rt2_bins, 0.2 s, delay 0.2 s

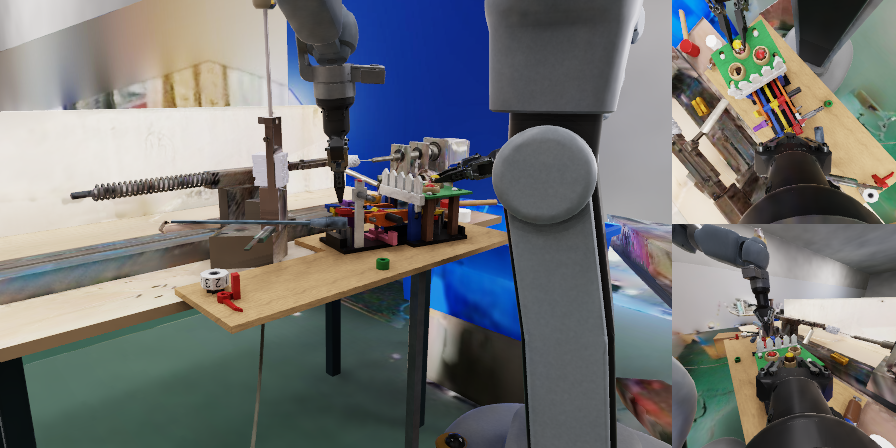R 225 -134 131, 81 51 -28, 53 -85 0, 25. L 361 55 111, 0 -11 -99, -42 90 -10, 0. Camera -71 926 307, 44 -86 -25, -89 -45 0

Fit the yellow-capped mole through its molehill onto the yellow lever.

0 128 128 128 130 127 128 159 128 128 128 128 128 128 255
